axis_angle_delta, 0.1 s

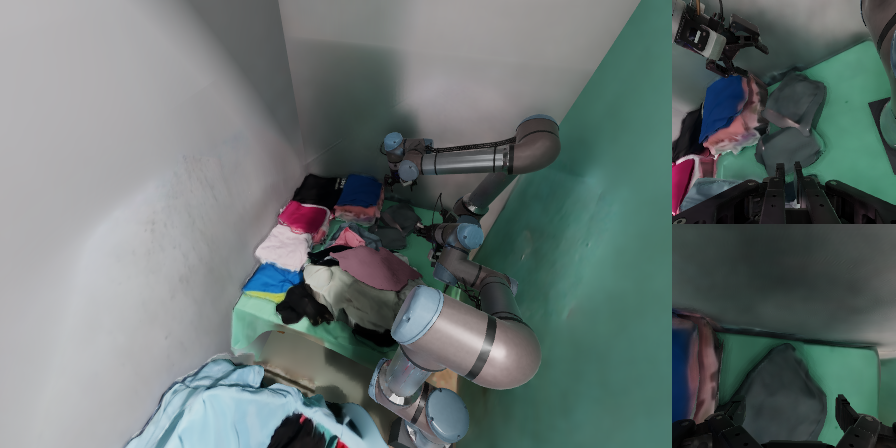R 298 -533 163, -26 -15 -95, -96 -10 28, 88. L 182 -241 220, 45 -51 -73, -85 2 -53, 12. Camera 233 546 1101, 24 -61 -75, -93 -36 0

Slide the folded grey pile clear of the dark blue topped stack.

right position: -0.2 -0.3 -0.4; rotation: -0.90 -0.42 0.06 1.4
left position: 0.0 0.0 0.0; rotation: 0.28 0.24 0.93 0.1; gripper: 1.2
